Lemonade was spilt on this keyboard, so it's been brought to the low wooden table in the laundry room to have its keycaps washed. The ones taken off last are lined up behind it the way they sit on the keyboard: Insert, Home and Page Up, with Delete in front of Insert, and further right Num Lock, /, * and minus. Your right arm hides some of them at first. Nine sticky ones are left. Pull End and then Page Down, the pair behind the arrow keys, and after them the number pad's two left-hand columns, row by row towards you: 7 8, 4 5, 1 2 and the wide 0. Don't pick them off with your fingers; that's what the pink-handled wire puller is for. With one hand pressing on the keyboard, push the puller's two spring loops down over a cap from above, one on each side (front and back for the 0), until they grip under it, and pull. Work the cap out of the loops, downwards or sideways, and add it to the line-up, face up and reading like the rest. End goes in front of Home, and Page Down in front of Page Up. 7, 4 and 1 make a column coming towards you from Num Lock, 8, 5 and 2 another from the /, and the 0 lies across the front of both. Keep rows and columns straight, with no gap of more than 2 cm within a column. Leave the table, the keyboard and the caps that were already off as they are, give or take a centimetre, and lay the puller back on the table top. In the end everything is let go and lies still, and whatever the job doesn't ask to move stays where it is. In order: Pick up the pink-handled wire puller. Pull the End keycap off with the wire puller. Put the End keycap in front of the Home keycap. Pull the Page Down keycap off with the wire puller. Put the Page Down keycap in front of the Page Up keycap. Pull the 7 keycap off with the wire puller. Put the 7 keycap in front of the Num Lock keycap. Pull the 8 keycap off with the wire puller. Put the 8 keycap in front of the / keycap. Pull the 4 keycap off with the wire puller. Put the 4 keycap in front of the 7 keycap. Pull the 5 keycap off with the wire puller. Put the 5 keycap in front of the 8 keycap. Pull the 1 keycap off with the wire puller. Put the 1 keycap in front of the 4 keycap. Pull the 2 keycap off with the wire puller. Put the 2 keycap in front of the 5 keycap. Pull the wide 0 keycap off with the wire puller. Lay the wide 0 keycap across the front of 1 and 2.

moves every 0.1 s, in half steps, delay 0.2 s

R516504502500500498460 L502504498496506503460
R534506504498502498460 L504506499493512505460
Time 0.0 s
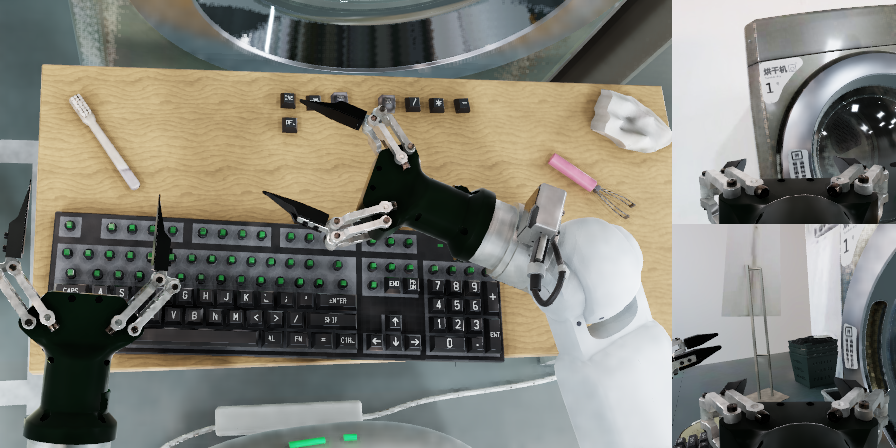C569 R521671325406498535535506594097e633706223 L485659308505477597599513498097e490676144

R562512508499504496460 L509508495489522511460e390458493
R577516509499506494465e563476481 L511512493484528514460e374446495
R605520515499508490476e578466475 L515518492479536520467
R619526515499508488487 L515518492477540519479
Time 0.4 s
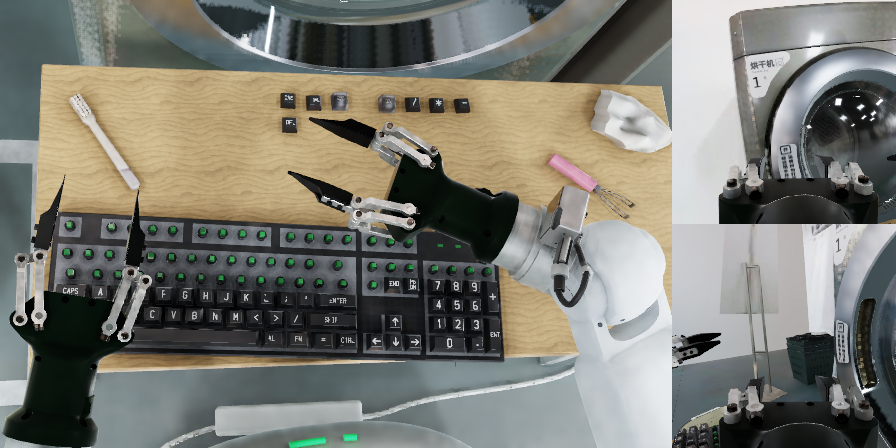C569 R529672325407500536536507593052e638704221 L487661308517483597598516486050e478672143

R631528518499508488500 L513522490473546523493
R633530520497508488500 L511526489471550525500
R634532522497510488500 L509526491473550527500
R633532520497510488500 L507526491473550527500
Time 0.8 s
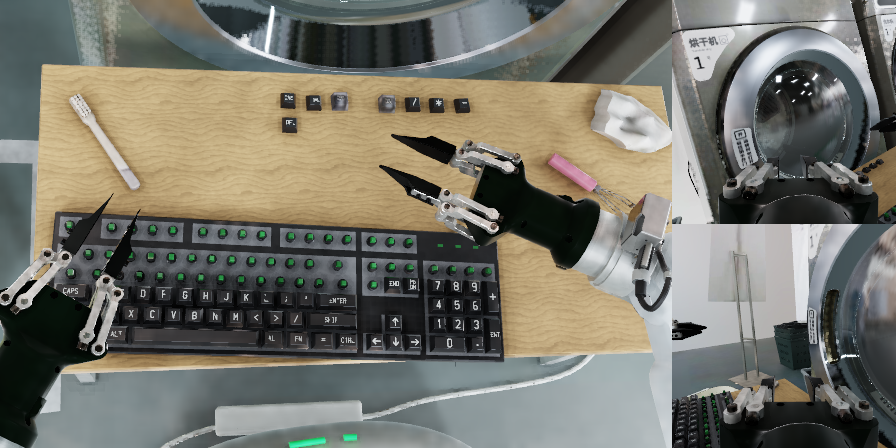C569 R551677327409506540540505591034e651697215 L492666305548504588585522452023e454660148

R633534518497510488500e556452469 L509526491471550525500
R635534520497510488500e552454474 L507524493473548525500
R633540518497510488500 L507524493473548525500
R631538518497510488500 L507524493471550523500
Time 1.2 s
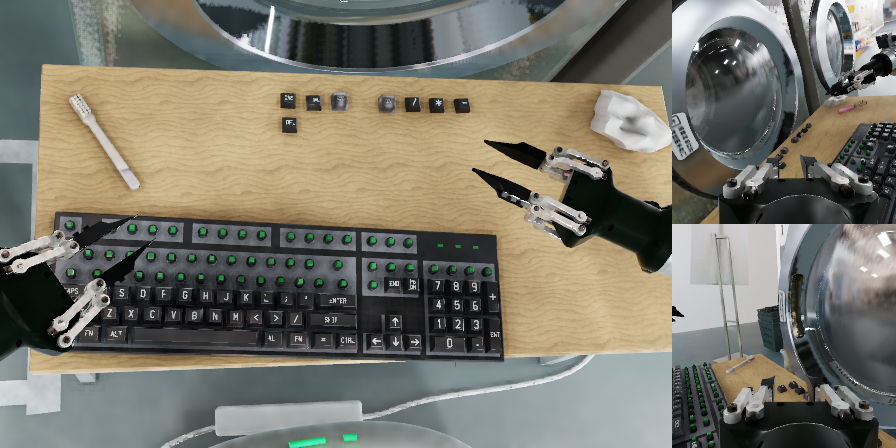C569 R577683330412514545546504589034e662689208 L496672302573531560557521420023e430648166

R629542518495510489500 L506522497473546521500
R625542517497508490500 L504522497475542521500
R607542515497508492500 L503520494480536518500
R591540513497508492500 L502516498484530514500
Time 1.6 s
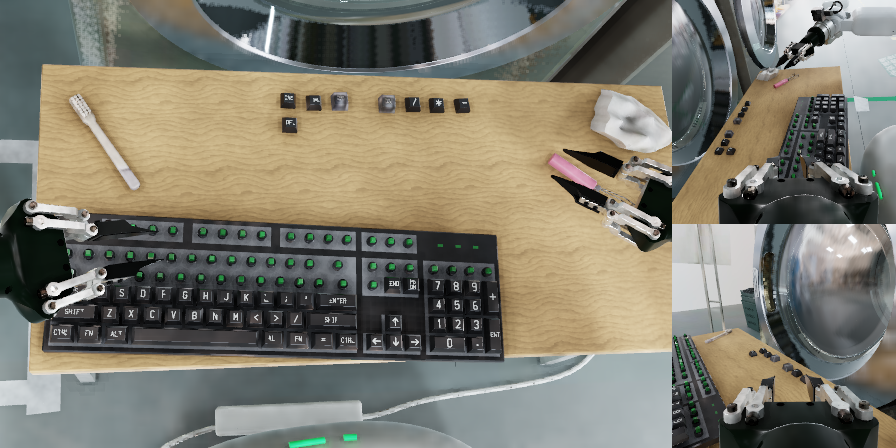C569 R602691333416521549551501586034e668683205 L499676299582552524522510403023e415633192

R564530508499504494500 L500514498487520510500
R546522506499504496500 L500512498489514509500
R524512505 L500508498494506503500
R510504501
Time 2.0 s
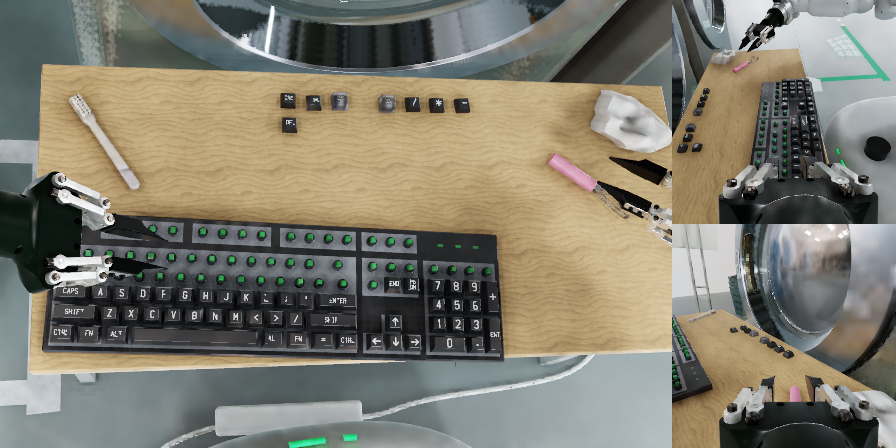C569 R617698335419526552554500584034e671680205 L500679298579561502502501400023e412620210

hold
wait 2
R500500500501496488500
R500498500505494478500
R500492500509488463500
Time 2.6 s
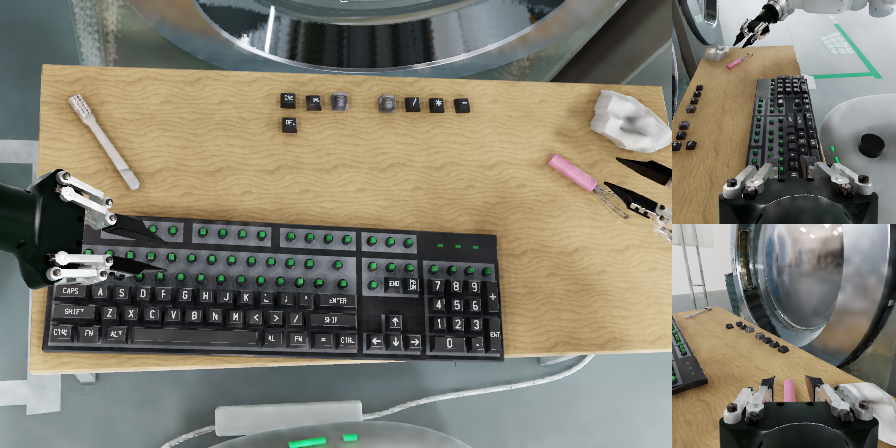C569 R619699335419527552554499584034e672678205 L500680297579562500501499400023e412618213

R500494500510484453500
R498486502515478439500
R498486502520474432500
R491482505528464423500
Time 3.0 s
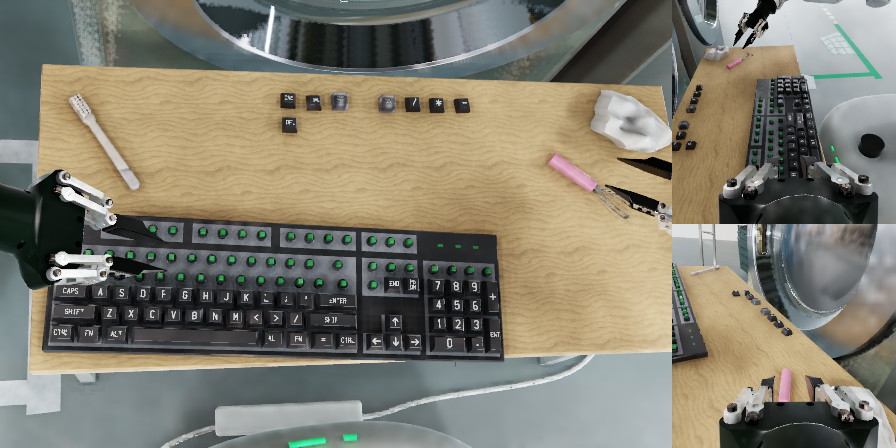C569 R620699335424543548546484587034e677672207 L500680297579561500501499400023e412618213

R489484509531458415500
R483488510534452418500
R477496509536448422500
R477508507537446430500
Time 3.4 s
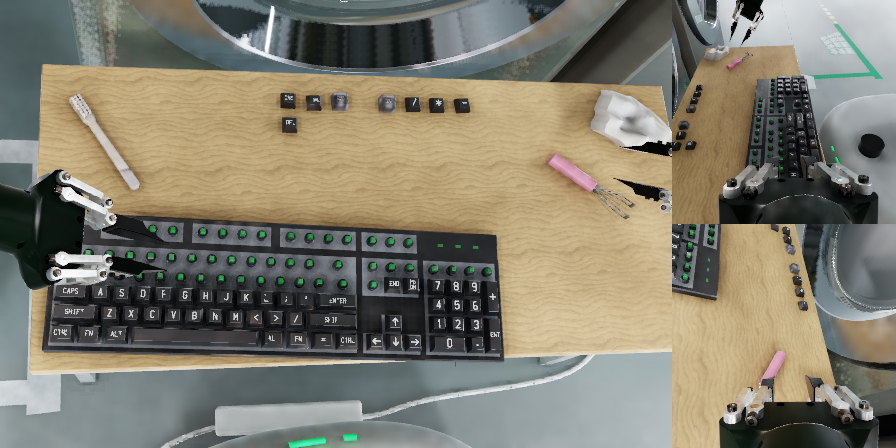C569 R619697338449573545501448586034e688651218 L500680297579561500501499400023e412618213

R480512502536444434500e508440535
R486520498532440439500e495524522
R470522500528436449500
R475526503526432453500
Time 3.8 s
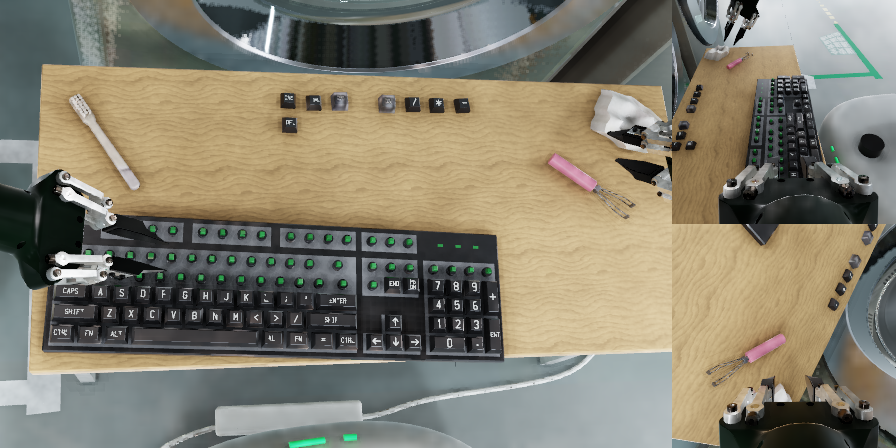C569 R617696341471580553442442557034e693632227 L500680297579561500501499400023e412618213

R473524505522426454500
R484524502514424455500
R486520500509424461500
R494514497500424464500e505422541
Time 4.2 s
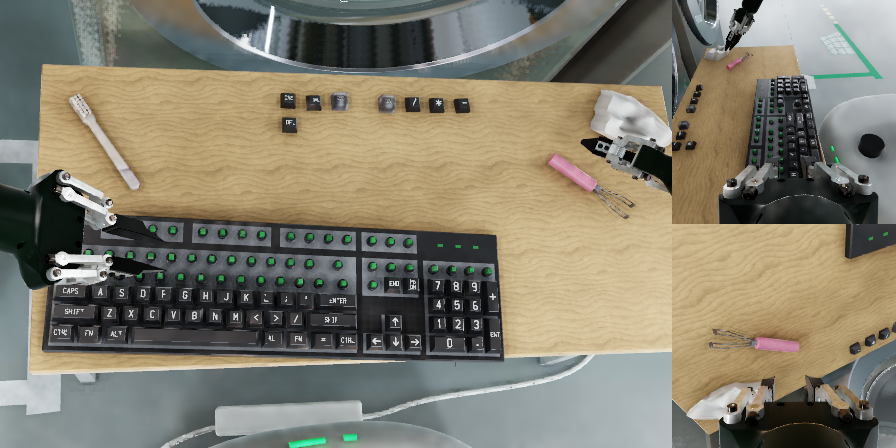C569 R613701341473581553407465506034e691639230 L500680297579561500501499400023e412618213

R501512490504430468500e511354544
R520518482490444467500e503308557
R539528464477430455500e476240584
R555524458471412442500e436182613
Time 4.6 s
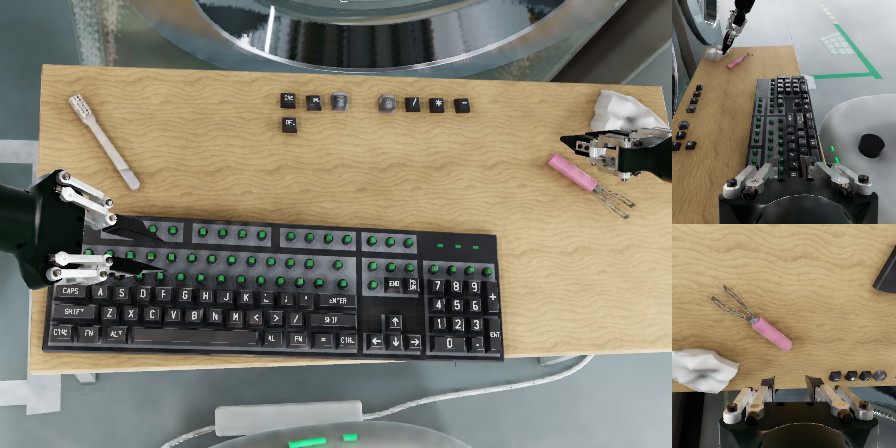C569 R607700343468582547407481469034e690637238 L500680297579561500501499400023e412618213

R580522453462404429500e397146634
R618516454456400414500e357116648
R668510462454406402500e323104646
R719504472453416391500e292104634
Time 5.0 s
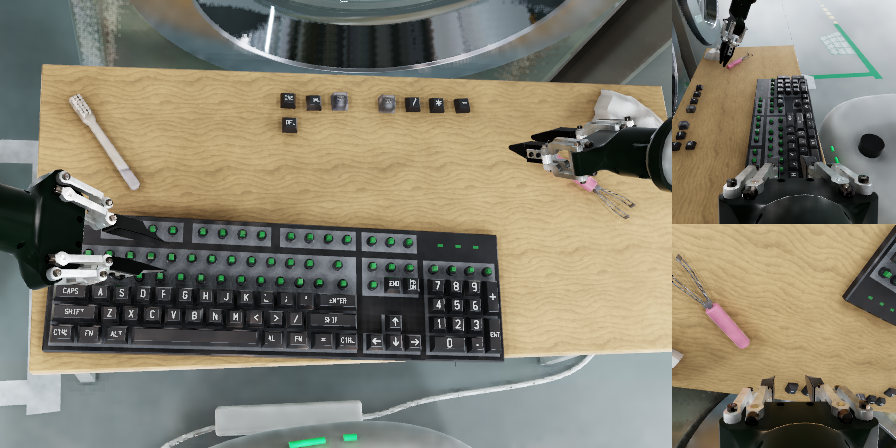C569 R590703340457584534418481446034e687626251 L500680297579561500501499400023e412618213

R761490492459436388500e282128604
R785474513467454391500e279168574
R776458530479474407500e321240532
R727446540490492430500e373326503
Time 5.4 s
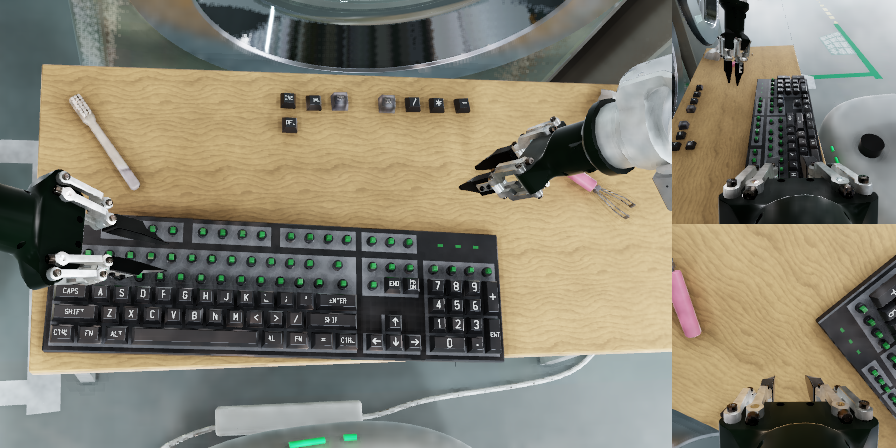C569 R583710331466594506441484421034e672601271 L500680297579561500501499400023e412618213

R621462529500502464500e438424492
R530496500499502492500
R504502497
hold
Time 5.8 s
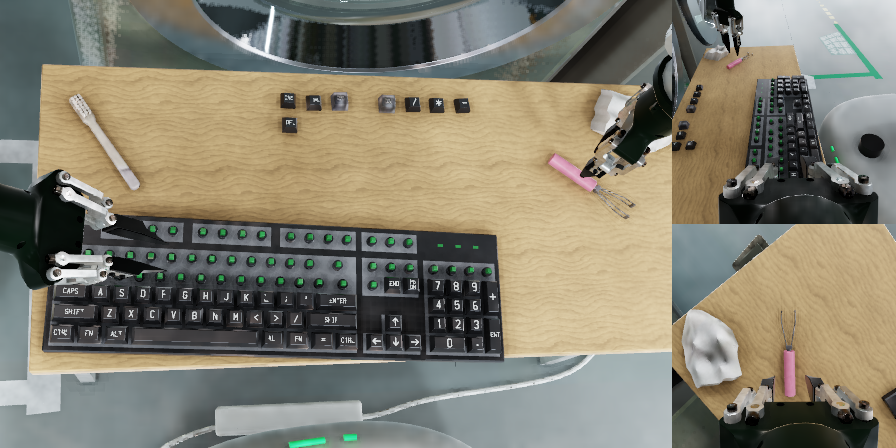C569 R615704335500600499444499417034e653573274 L500680297579561500501499400023e412618213

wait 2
R500506498
R502512498
R504522499e466484514
R504528497e453480518
R512528499
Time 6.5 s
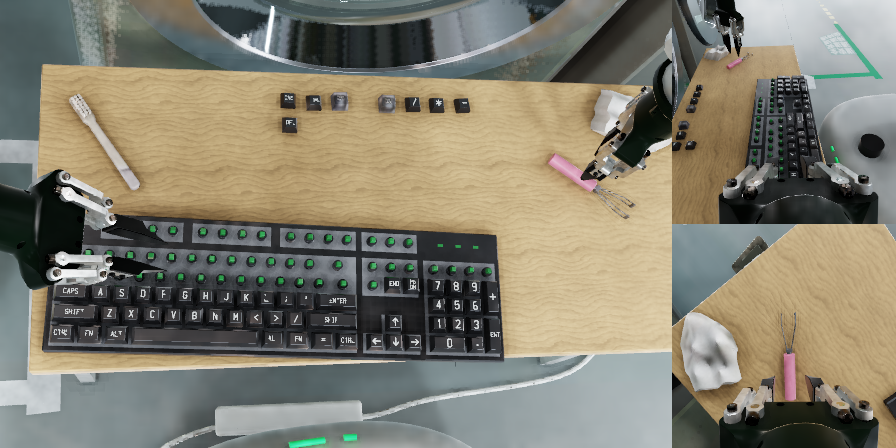C569 R615706335499600499444499417034e653573275 L500680297579561500501499400023e412618213

R508528499
R502524498e459490519
R500516500e447480518
R508506501499498494494
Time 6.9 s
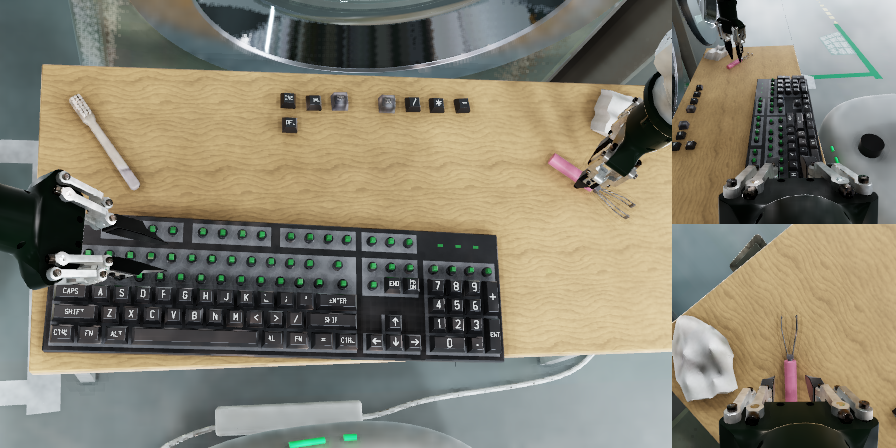C569 R616711335499600499444498417034e647571277 L500680297579561500501499400023e412618213

R506502501499498496494
R500502500500500500468
R500502500500500500471e461484505
R500502500500500500482e461484505
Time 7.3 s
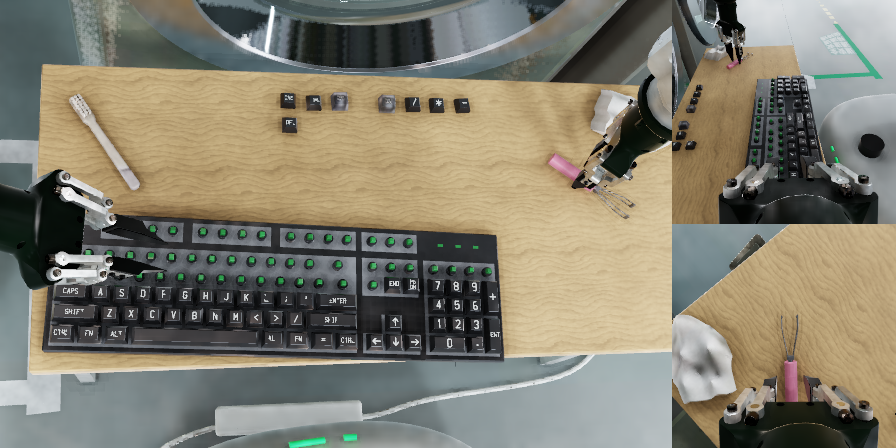C569 R616712335500600499444499417024e640569279 L500680297579561500501499400023e412618213

R504502499500498498488
R502502498500500498488
R500502498500500500488
hold
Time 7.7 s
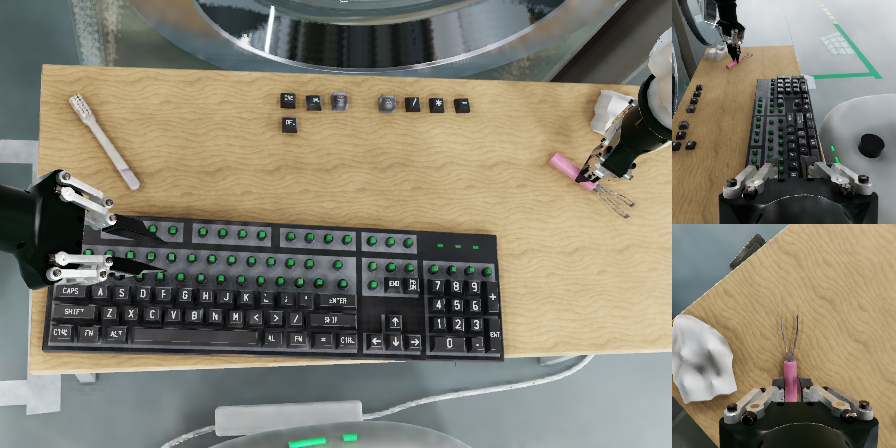C569 R616712335500600499444499417013e637567280 L500680297579561500501499400023e412618213

hold
hold
hold
R500498498500508500490
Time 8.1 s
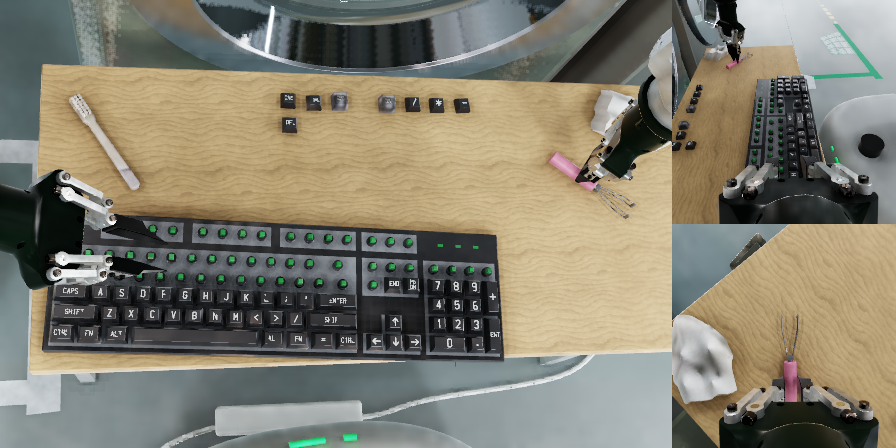C569 R616712335500600499444499417013e637567280 L500680297579561500501499400023e412618213

R500494498500516500490
R500490498500530500490e468482500
R500486502500542500490e458478499
R504482502500558496490
R502480502500570496490
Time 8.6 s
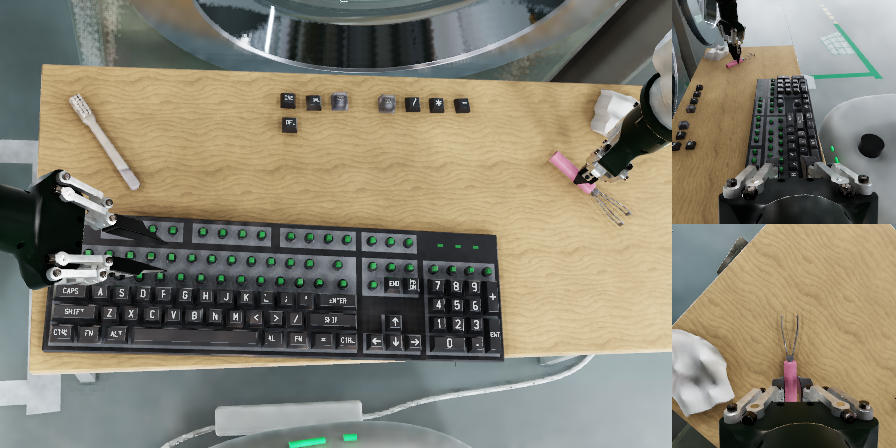C569 R615712334499600498431498428013e635566279 L500680297579561500501499400023e412618213

R498476498500582498490
R496476498500592498490e449470488
R497476496500598496490
R495478493500600496490
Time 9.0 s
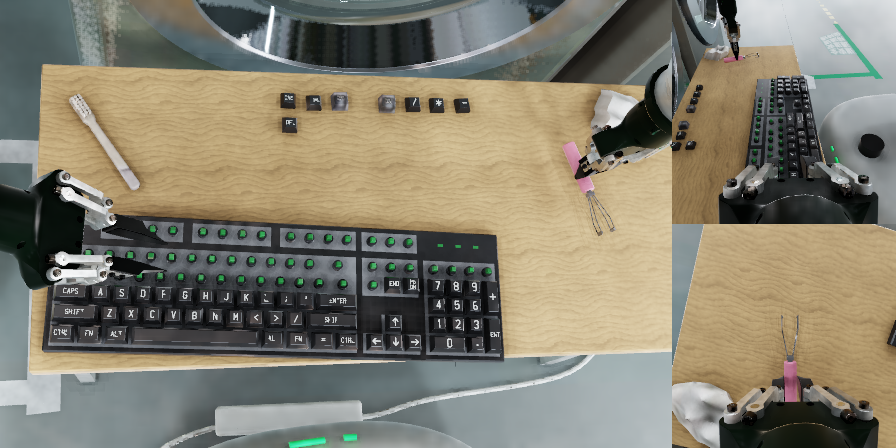C569 R613708334498600498403497475014e629562278 L500680297579561500501499400023e412618213

R495482491501604494490e470478484
R495484489501606492490e502486484
R482494482500606498490
R480502483500600498490
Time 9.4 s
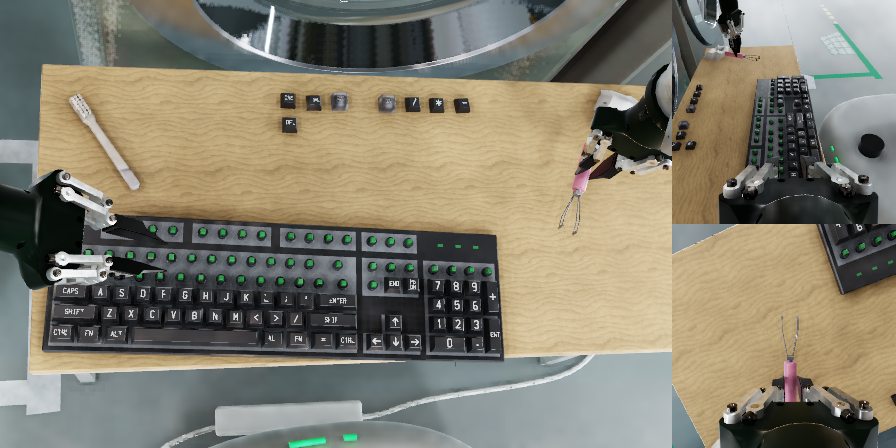C569 R611705333498600499410499544013e620558276 L500680297579561500501499400023e412618213

R490510487500596496490e538510501
R493514489500596496490e560520503
R484520486500590504490
R491522491498578500490
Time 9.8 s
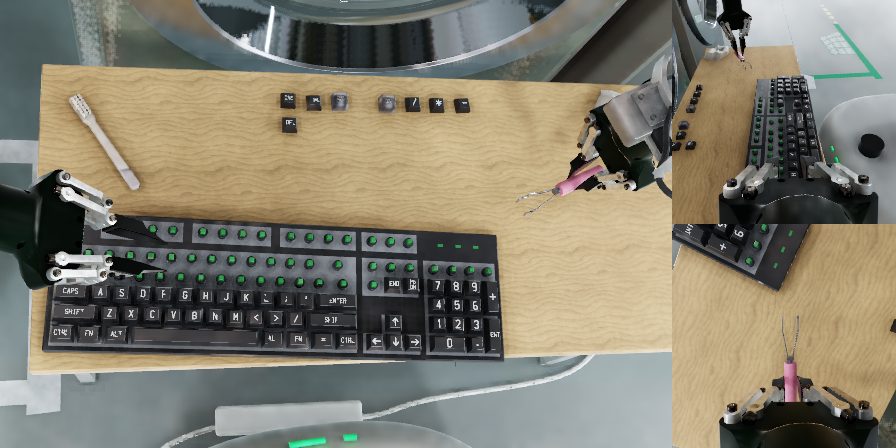C569 R608705331499600501463499593013e623558276 L500680297579561500501499400023e412618213

R500520496500564498490
R502518498500552498490e519516510
R504516497500536498490e509512509
R504514499500524498490
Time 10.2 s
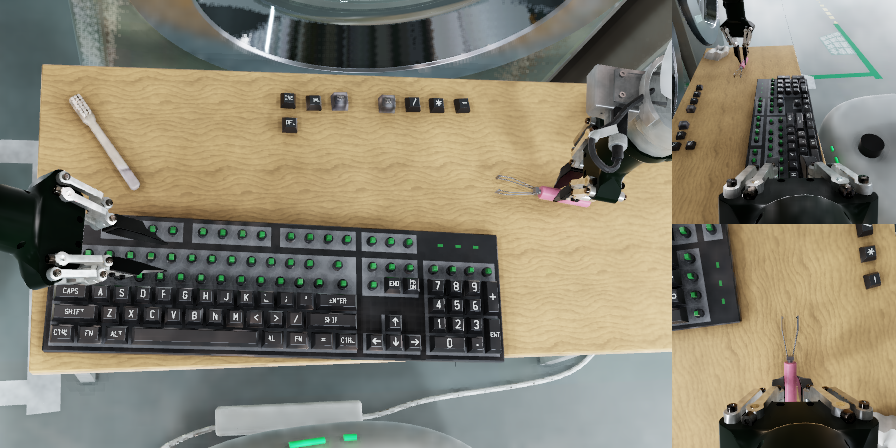C569 R606710330498600501516499599013e629561278 L500680297579561500501499400023e412618213

R508508499499514496490
R508506499499506496490
R506502503e473494503
R506502501e471492503
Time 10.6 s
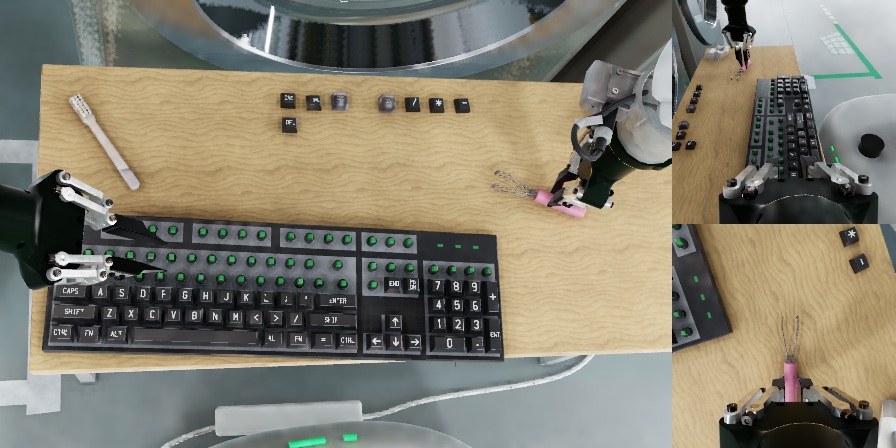C569 R606712329498600501530500595013e631563279 L500680297579561500501499400023e412618213

R508502501500500496517
R508500501500500498517
R508500499500502498514
R510500499500502496505
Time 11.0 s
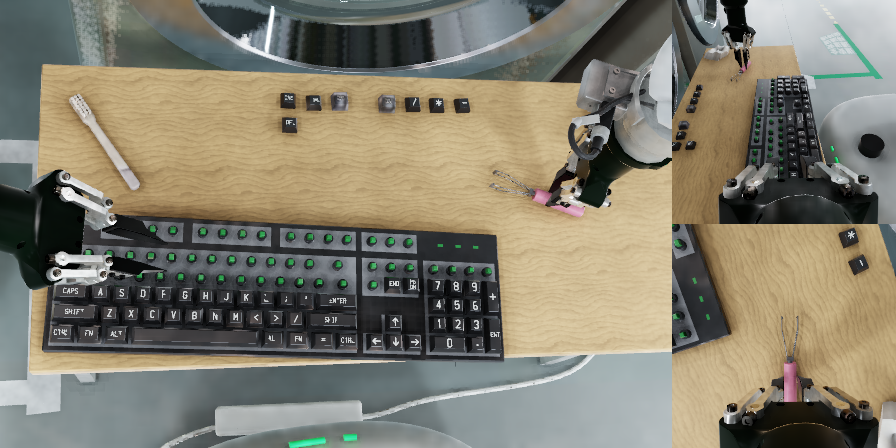C569 R606713330498600501530499595020e628563279 L500680297579561500501499400023e412618213

R506500499
hold
hold
hold
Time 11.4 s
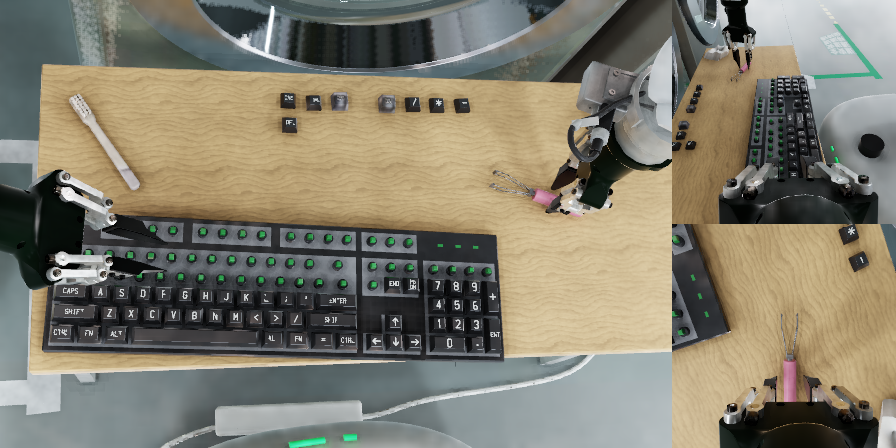C569 R606713330499600501530499595029e628562279 L500680297579561500501499400023e412618213

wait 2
R500486500
R500472500
R498472502499500512500
R498480500496500520500
R500486504494504534500
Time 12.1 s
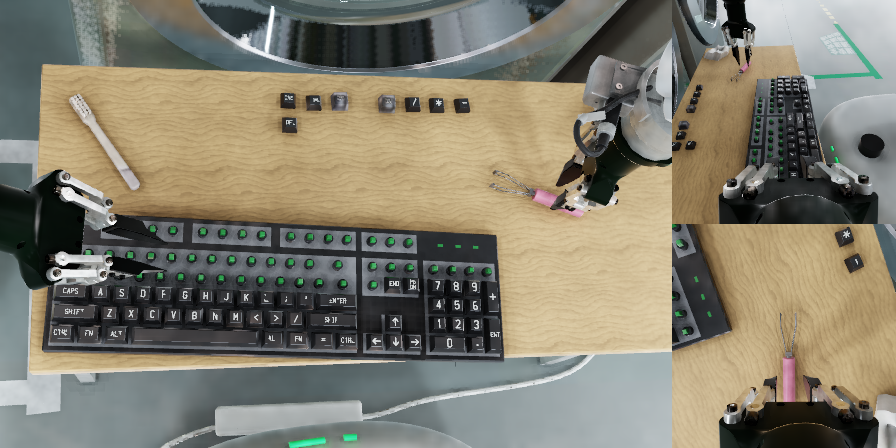C569 R606709330498600501530499595029e629561277 L500680297579561500501499400023e412618213

R495486507495504544500
R501486510498504552500
R499486510499500556500
R507488507503502559500e638588460
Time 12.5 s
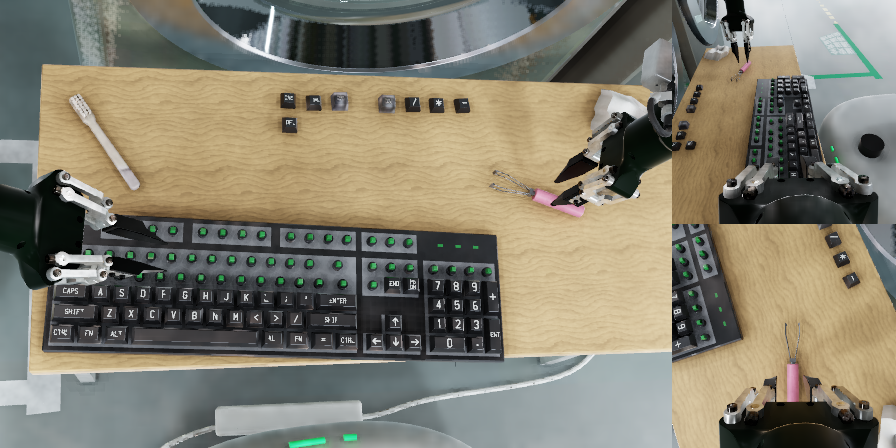C569 R604706330473596498529511595029e643565273 L500680297579561500501499400023e412618213

R513488508507504559500e637602452
R516490504513506562500
R522492501517506560500
R529500493521512555500
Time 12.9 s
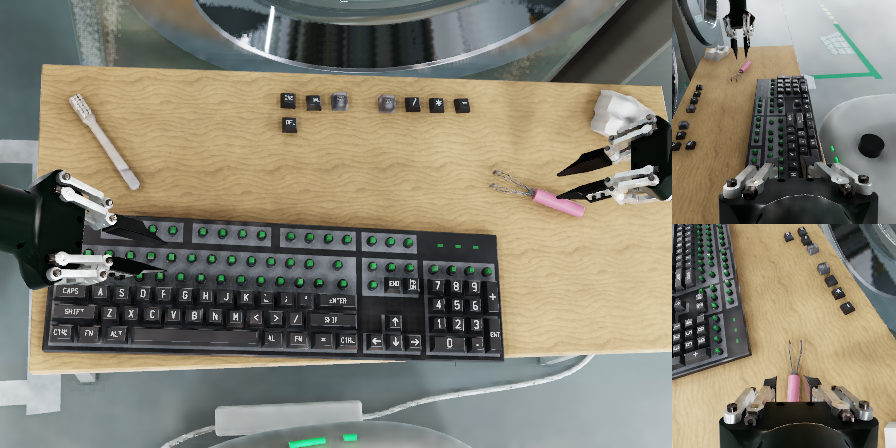C569 R604702331436577500521518596029e666581266 L500680297579561500501499400023e412618213

R531504492524518551500
R526508487525520545500e568606420
R524510487525520539500e554600424
R513504496525518529500
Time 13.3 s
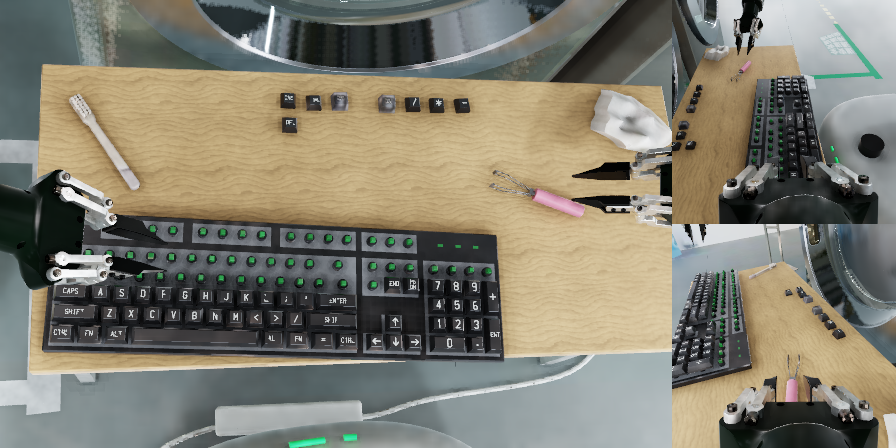C569 R608701329413547515523510597029e683600254 L500680297579561500501499400023e412618213

R510504499520514519500
R502498500511506509500
Re506518483
Re506514485
